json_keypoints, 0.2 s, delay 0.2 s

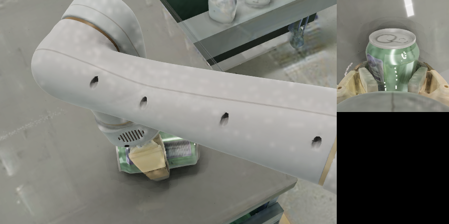R 473 -142 24, -8 -24 -97, 95 -30 -1, 69. Camera 145 1 681, 49 -25 -84, -45 -89 0
{"arm": {"points": [483.0, -113.0, 140.5, 430.9, -128.5, 24.7, 515.3, -155.2, 24.1]}}

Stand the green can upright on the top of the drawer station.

{"arm": {"points": [483.4, -109.9, 141.9, 436.4, -127.4, 26.0, 511.6, -150.4, 25.6]}}
